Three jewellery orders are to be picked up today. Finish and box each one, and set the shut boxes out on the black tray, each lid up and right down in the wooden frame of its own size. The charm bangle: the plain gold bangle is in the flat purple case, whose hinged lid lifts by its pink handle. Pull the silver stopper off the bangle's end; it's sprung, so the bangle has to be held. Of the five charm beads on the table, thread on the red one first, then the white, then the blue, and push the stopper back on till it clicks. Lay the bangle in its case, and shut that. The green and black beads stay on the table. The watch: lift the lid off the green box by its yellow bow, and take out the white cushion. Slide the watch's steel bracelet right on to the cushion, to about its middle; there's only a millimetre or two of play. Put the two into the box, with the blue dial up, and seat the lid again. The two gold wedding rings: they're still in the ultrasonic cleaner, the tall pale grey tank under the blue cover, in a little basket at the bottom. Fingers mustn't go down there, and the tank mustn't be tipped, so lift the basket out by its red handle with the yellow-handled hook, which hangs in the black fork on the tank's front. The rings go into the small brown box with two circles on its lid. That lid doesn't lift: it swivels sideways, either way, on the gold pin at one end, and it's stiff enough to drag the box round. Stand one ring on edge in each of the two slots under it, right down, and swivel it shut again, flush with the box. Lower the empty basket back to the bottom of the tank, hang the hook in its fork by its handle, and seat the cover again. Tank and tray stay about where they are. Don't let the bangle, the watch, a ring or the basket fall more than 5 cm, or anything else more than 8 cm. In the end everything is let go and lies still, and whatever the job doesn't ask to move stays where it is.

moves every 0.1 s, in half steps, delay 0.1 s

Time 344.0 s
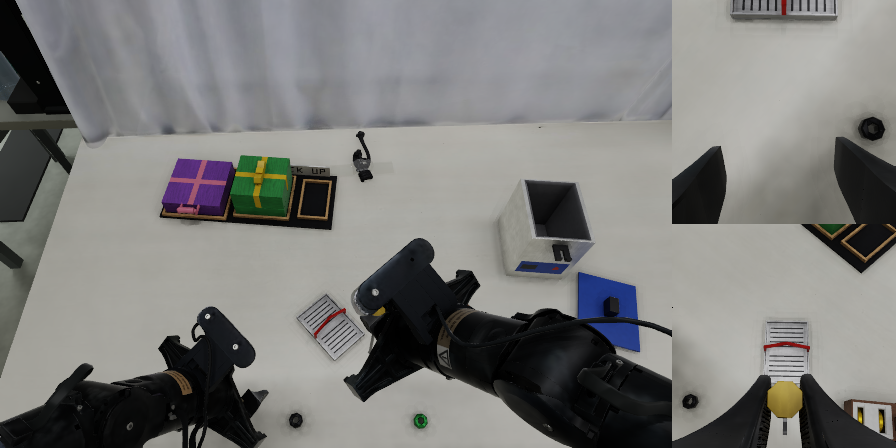C556 R511617298458576549576499566014 L472649289533587536572501431054

R495494510 L493504486
R496496508 L493504486
R498496506 L493506486
L495504488
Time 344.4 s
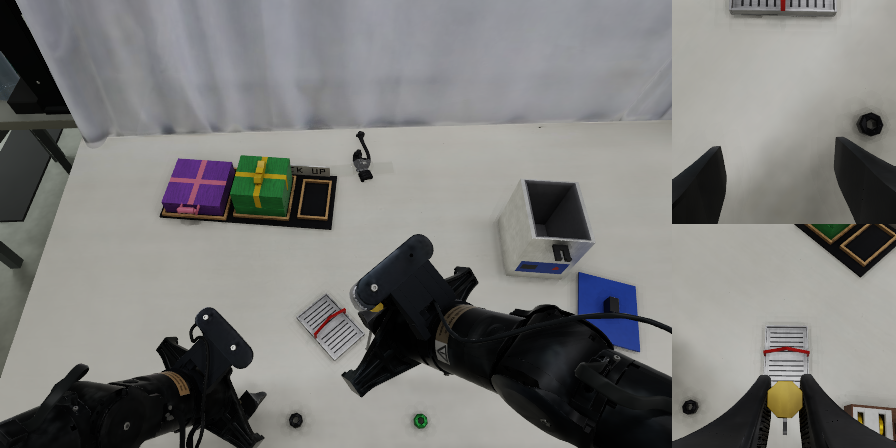C556 R511617300457576550576500565014 L472649288533588535572500431055

L498504492
L500502496
hold
hold
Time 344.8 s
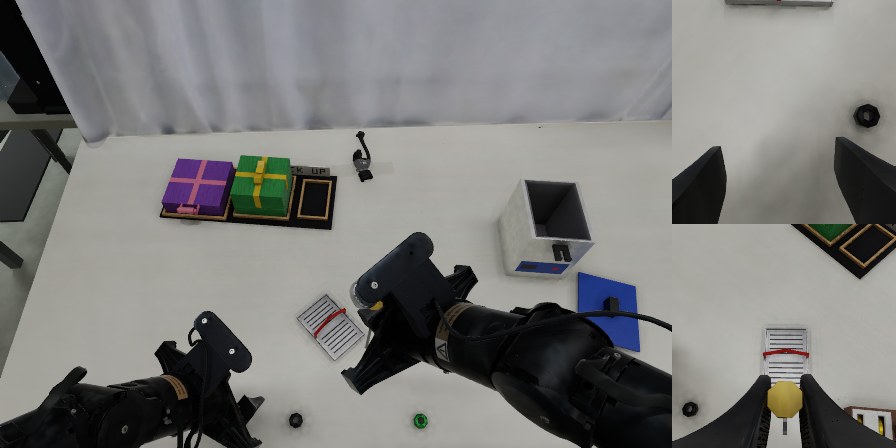C556 R511616300457576550576500565014 L471649287533588534572500431055

hold
R481500521
R464500544
R445498567
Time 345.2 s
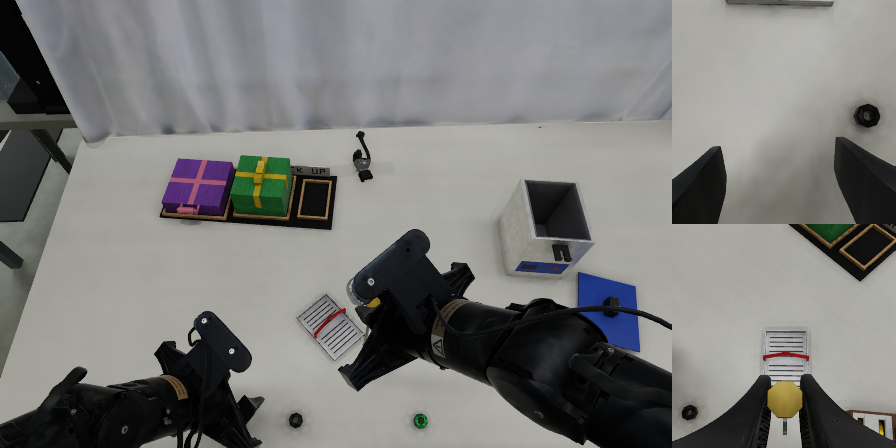C556 R508616303457575550576500565014 L471649287533588534572500431055

R436498577
R432506580
R434512579496500496490
R455542554496502496490
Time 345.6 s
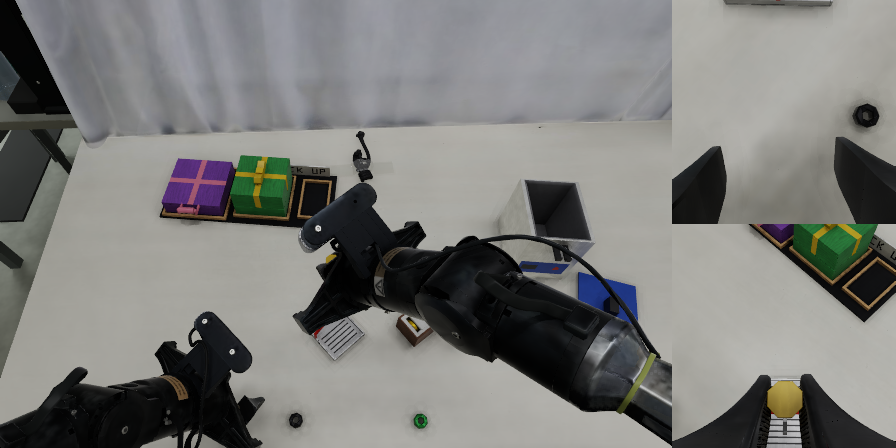C556 R497616315457575550576500565014 L471649287533588534572500431055

R476568531
R492574508
R496566502
R502552496
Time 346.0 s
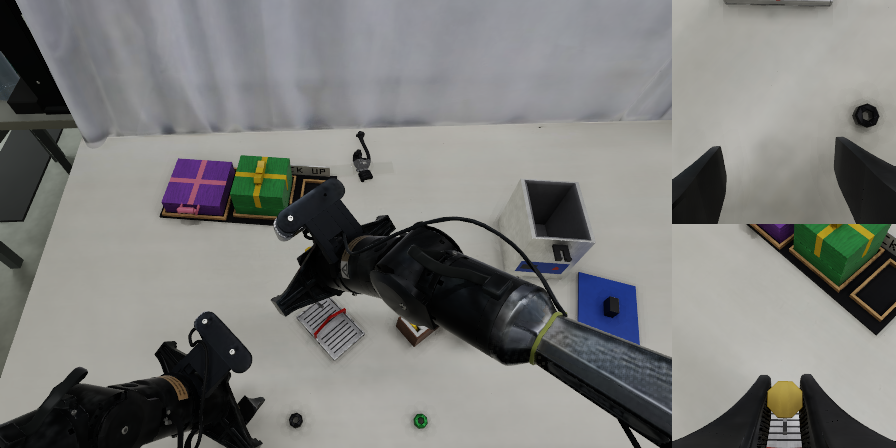C556 R492627321458576549576501565014 L471649287533588534572500431055

R502544494
R502528494
R500518494
R502510492
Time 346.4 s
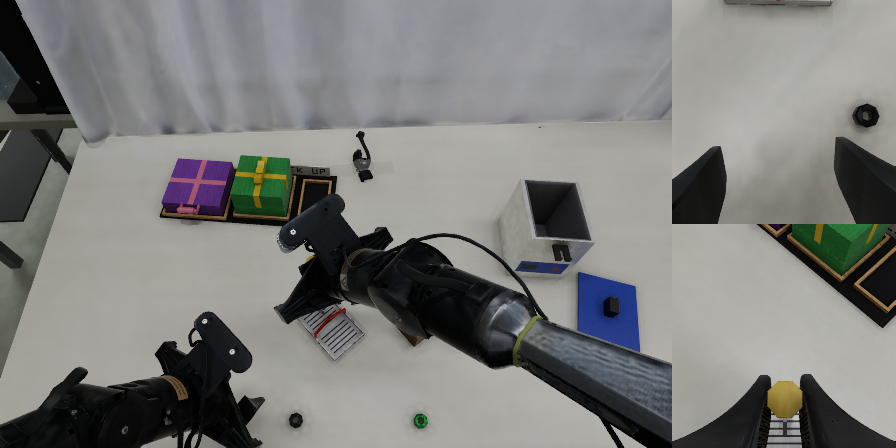C556 R492631322458576550577501564014 L471649287533588534572500431055

R502508492
R502508492
R504508492
R509506484500498496490
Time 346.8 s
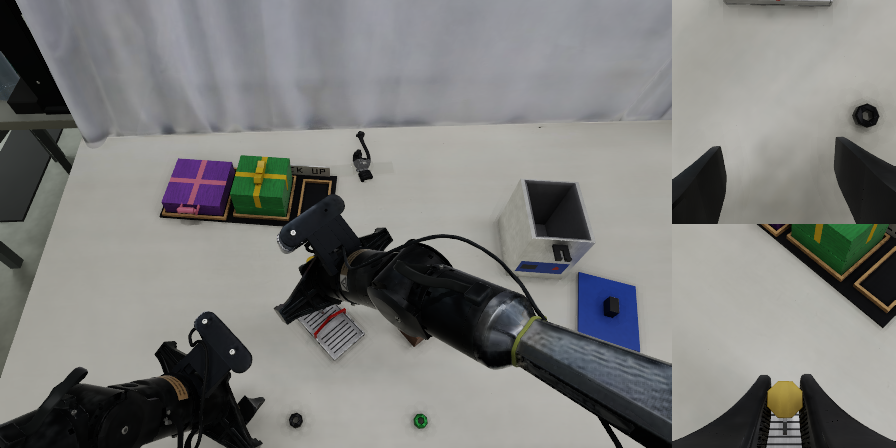C556 R493631322458576550577501564014 L471649287533588534572500431055

R513504477
R519496471
R520488469
R515474475
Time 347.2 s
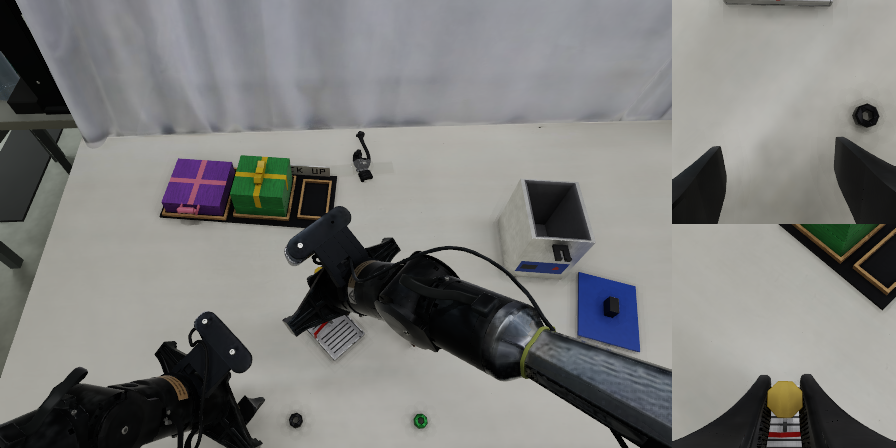C556 R496634318460577549577499564014 L471649287533588534572500431055

R507462482
R501454490
R502452494
R508434502498502502490
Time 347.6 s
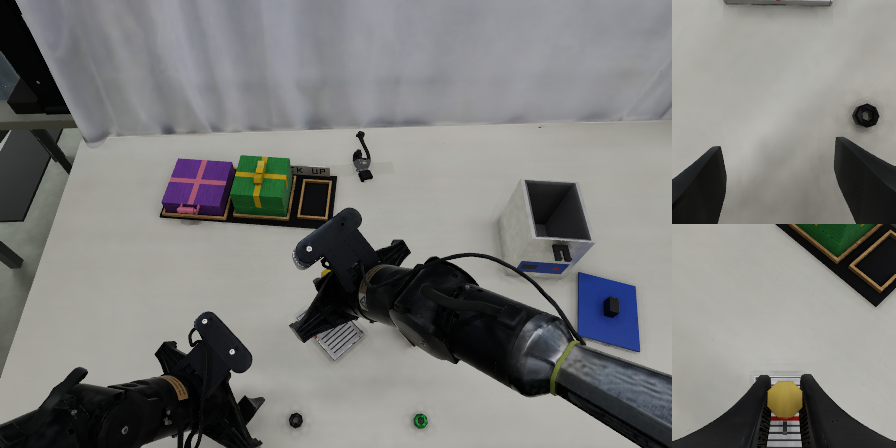C556 R498630316459577550577499564014 L471649287533588534572500431055

R514416507500504502490
R547408520500514502490
R578408536502522502490
R604412545502530502490
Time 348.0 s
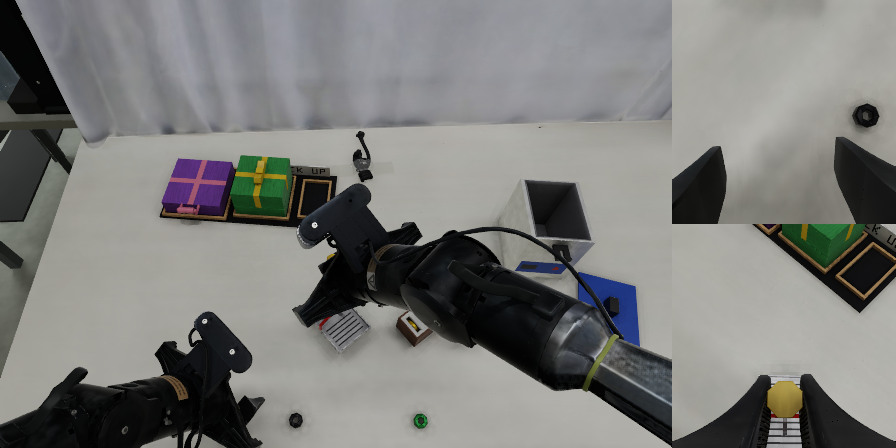C556 R501620317461577550579500561014 L471649287533588534572500431055

R615418546502532502490
R621424546502534502490
R623428546502532502490
R623432546502532502490
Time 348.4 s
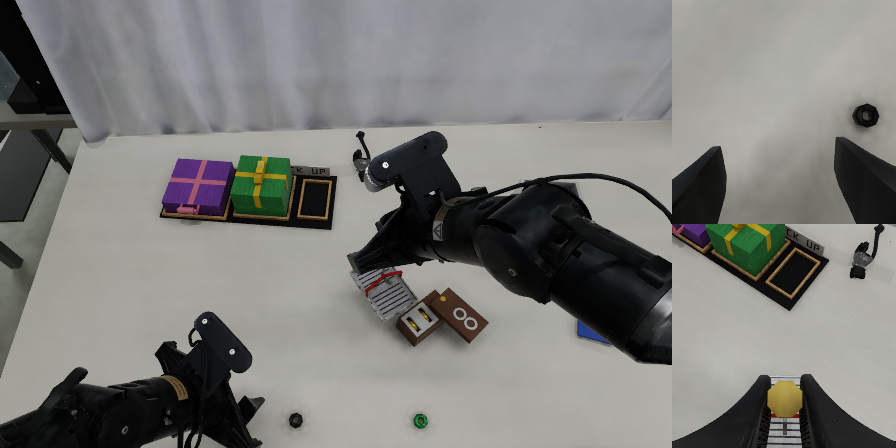C556 R522608326472577557590499544014 L471649287533588534572500431055

R625434546502532502490
R622434544502532502490
R620434542502532502490
R620432540502532502490
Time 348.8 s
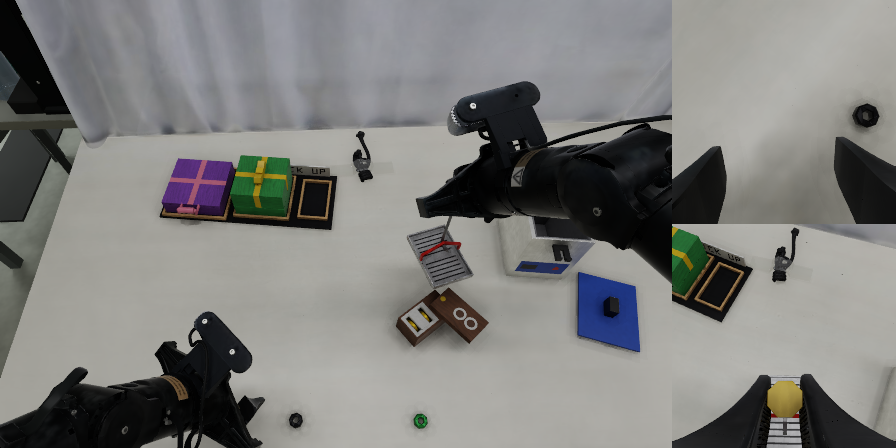C556 R540601334483577561596499529014 L471649287533588534572500431055

R620432538502534502490
R622444540500534502490
R624460542500532502490
R626486546500530502490
